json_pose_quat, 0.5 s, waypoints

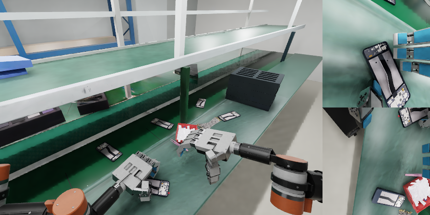R 523 -161 114, -6 -21 -97, -96 -26 12, 141, tips -101 -33 150, -162 -199 128, -134 -219 125, -105 -237 123. L 509 78 17, 11 9 -99, 99 -5 11, 47, tips -100 58 140, -113 138 143, -71 128 132, -42 139 125. Base. Camera 122 0 649, 85 2 -52, 1 -100 -2
{"right": {"position": [0.523, -0.161, 0.114], "rotation": [0.105, 0.793, -0.598, 0.039], "gripper": 0.141, "thumb": [-0.101, -0.033, 0.150], "index": [-0.162, -0.199, 0.128], "middle": [-0.134, -0.219, 0.125], "ring": [-0.105, -0.237, 0.123]}, "left": {"position": [0.509, 0.078, 0.017], "rotation": [0.008, 0.720, 0.691, 0.071], "gripper": 0.047, "thumb": [-0.100, 0.058, 0.140], "index": [-0.113, 0.138, 0.143], "middle": [-0.071, 0.128, 0.132], "ring": [-0.042, 0.139, 0.125]}, "base": [0.000, 0.000, 0.000]}

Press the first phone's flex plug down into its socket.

{"right": {"position": [0.461, -0.097, 0.061], "rotation": [0.124, 0.881, -0.454, 0.050], "gripper": 0.142, "thumb": [-0.101, -0.034, 0.149], "index": [-0.163, -0.199, 0.128], "middle": [-0.135, -0.219, 0.125]}, "left": {"rotation": [0.007, 0.720, 0.690, 0.071], "gripper": 0.045, "index": [-0.114, 0.138, 0.143], "middle": [-0.071, 0.129, 0.133], "ring": [-0.043, 0.140, 0.126]}}
